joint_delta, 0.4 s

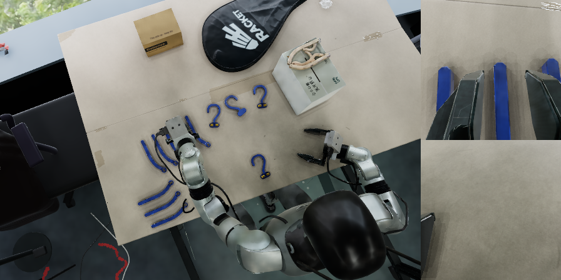R joints 18 -34 -9 -15 24 6 51, 210 -156 13, 60 72 -35, 74 -66 -11, 82. L joints -44 25 13 1 -30 77 15, 404 213 45, 76 5 -65, 8 -100 2, 25. Camera 172 190 942, 17 -7 -98, -36 -93 0

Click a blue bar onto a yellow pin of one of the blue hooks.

L463499492546511486517499
